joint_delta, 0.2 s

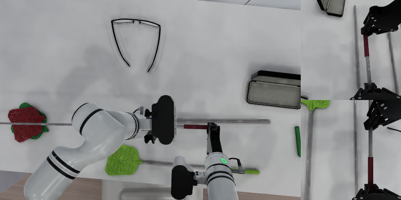R joints 36 102 -136 -108 -162 -93 163, 336 -154 90, 41 -7 -91, 91 -2 41, 12. L joints -71 -109 121 39 100 73 -126, 340 -6 86, -15 -32 -94, -99 1 15, 9. Camera 454 -5 860, -5 2 -100, 1 -100 -2

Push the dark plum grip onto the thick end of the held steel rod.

R522532501517499497506492 L502498494504496495502491
